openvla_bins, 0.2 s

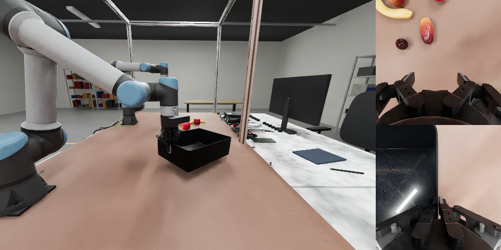R -78 105 658, -1 97 26, -73 17 -66, 4. L -229 -298 1471, -1 96 28, -66 21 -73, 85. Camera 400, 1 -96 -26

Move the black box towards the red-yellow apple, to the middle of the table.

127 116 173 128 128 128 0 170 143 128 127 135 130 255
